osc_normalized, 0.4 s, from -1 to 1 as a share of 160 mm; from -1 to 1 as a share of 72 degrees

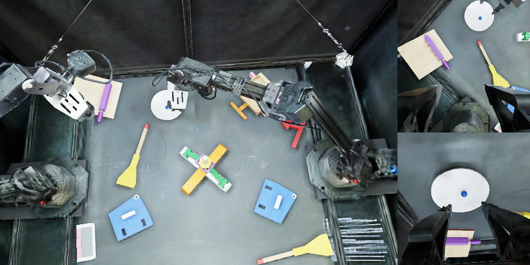R 273 75 69, 0 23 -97, -100 2 0, 46. L 175 298 277, 17 -16 -97, -72 -69 -1, 66. Camera -160 -4 981, 32 -1 -95, -7 -100 -1

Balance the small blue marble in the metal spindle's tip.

[0.012, 0.084, -0.147, 0.002, -0.002, 0.002, -0.36, 0.000, 0.000, 0.000, 0.000, 0.000, 0.000, -0.93]
